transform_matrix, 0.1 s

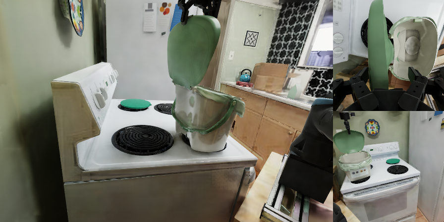R 413 324 426, 4 11 -99, -40 -91 -12, 73. Camera 91 807 321, 61 -73 -32, -74 -66 10
matrix: 0.913 -0.405 0.044 0.413 -0.407 -0.907 0.110 0.324 -0.004 -0.118 -0.993 0.426; gripper: 0.073

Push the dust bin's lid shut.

matrix: 0.914 -0.377 0.151 0.377 -0.406 -0.847 0.342 0.249 -0.001 -0.374 -0.928 0.399; gripper: 0.057
